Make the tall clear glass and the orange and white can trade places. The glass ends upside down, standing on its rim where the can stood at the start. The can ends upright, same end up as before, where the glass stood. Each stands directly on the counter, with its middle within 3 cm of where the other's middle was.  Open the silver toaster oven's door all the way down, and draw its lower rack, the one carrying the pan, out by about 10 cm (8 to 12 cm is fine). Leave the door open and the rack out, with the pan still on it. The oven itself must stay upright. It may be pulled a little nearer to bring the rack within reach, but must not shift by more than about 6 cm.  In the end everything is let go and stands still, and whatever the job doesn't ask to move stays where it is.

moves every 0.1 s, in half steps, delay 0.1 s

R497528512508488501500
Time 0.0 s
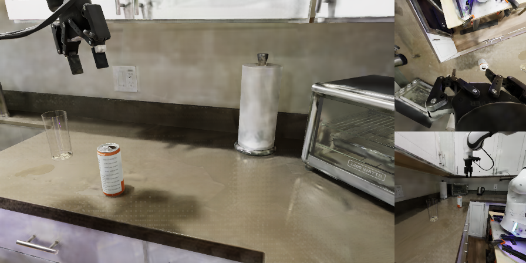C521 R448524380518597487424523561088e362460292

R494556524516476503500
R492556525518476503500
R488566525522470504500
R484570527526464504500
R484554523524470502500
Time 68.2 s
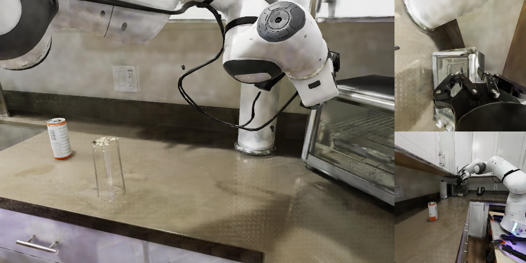C521 R583541419558547566544413524048e435501346

R516506503
R514502499
R512500495
R510498493
R508498493
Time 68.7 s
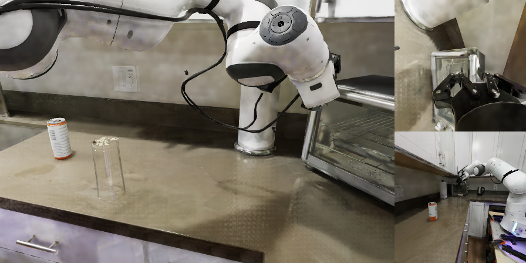C521 R584542420558547566543413524048e436504347

R506498494
R504500494
R502500496
hold
hold
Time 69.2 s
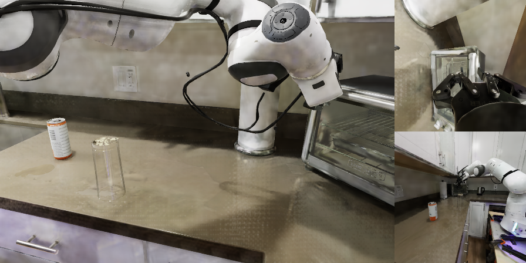C521 R585542419558548565543413525048e436504347

R500500500500500500460
R500500500500500500460
R500500500500500500460
R500500500500500500465
R500500500500500500475
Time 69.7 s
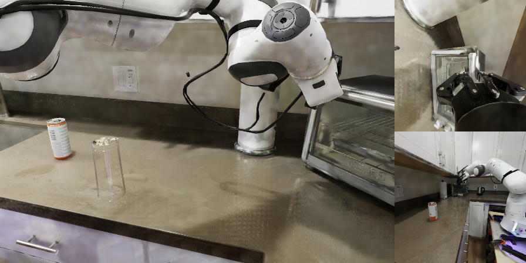C521 R585541419559548565543413525022e436504347

R498506500500500502481
R498506500500500502481
R498506500500500502481
R498506500
R498506500
R498506500
R498506500
R475512490498500504490
R454518477498500506490
R432526467497500508490
R413534456497502510490
R400542451495502510490
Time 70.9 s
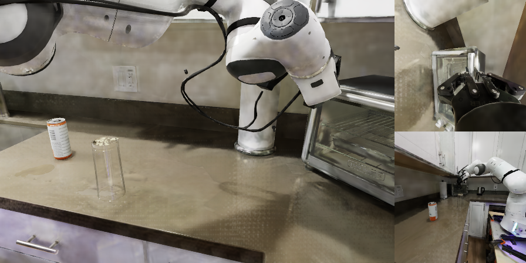C521 R583541418558549565545414525019e435501346

R392550447493502511490
R390558445493504511490
R390566445493504511490
R392572445493504511490
R392578445491504511490
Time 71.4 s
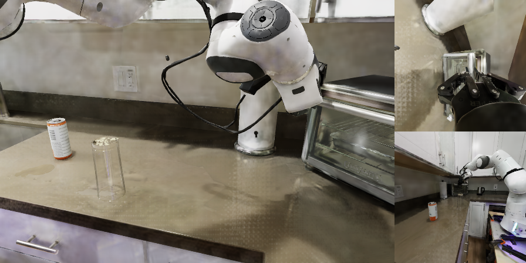C521 R570546412554553565551418525019e426488343

R396584447491506509490
R400588449491506509490
R407592452491506509490
R413594454489506509490
R432580446490506507490
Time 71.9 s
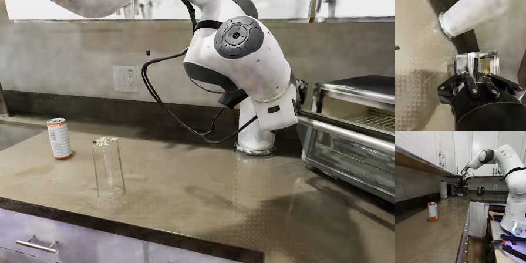C521 R557557405551558564556421526020e420481340

R450562439492508505490
R479530425494508502490
R502500410494508498490
R516482405496508496490
R521474396496508496490
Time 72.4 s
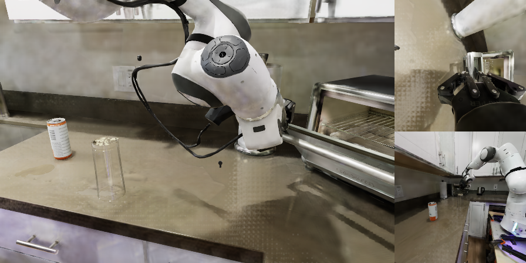C521 R551565402548561563559425529019e419479339

R523472392496508494490
R524470386495510492490
R524470382493510492490
R524470380493510490490
R526470378493510490490
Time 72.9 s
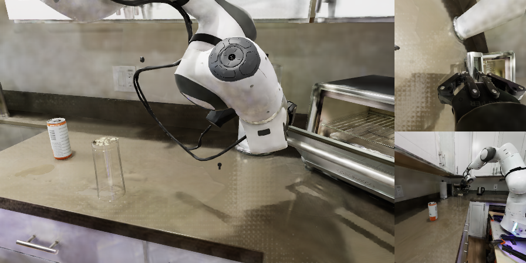C521 R551565400544561566560426530019e419478337

R526468376493510488490
R526468374493512488490
R528466374493512488490
R528466374493512488490
R530464376493512488490
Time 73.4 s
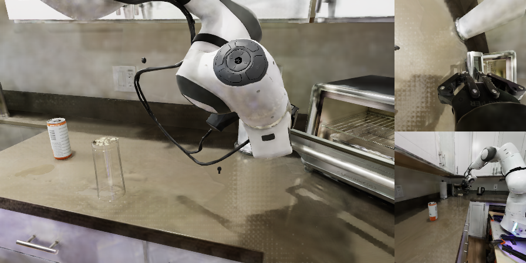C521 R550566397541562567559426532019e419478336

R530464376493512488490
R530462376493512488490
R530462376493512486490
R530462376493512486490
R530462378493512486490
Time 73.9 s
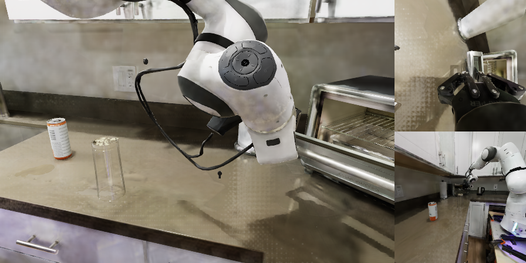C521 R550566393540562568559426533019e420477334

R530460378493512486490
R530460380493512486490
R500500500500500500490
R500500500
hold
